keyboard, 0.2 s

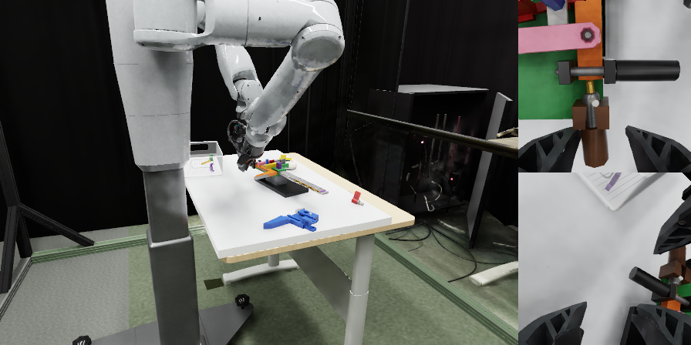R -38 342 1088, -24 75 62, 53 -43 73, 39. L -42 356 1203, 0 100 0, -86 0 -51, 34. Camera 422, 0 32 95, 100 0 0

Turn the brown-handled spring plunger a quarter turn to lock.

L> d1 w1 x1
